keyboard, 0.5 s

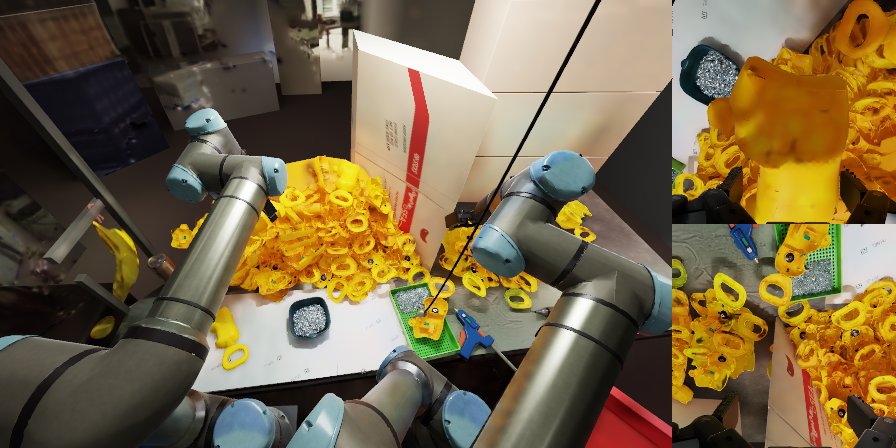R 320 519 475, 0 87 49, -100 1 -2, 88. L -220 572 591, 20 97 13, -69 5 72, 80. Camera 943, -2 73 69, 100 2 0

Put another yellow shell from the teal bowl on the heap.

L> d6 r7 w43 k1 q4 l1 x39
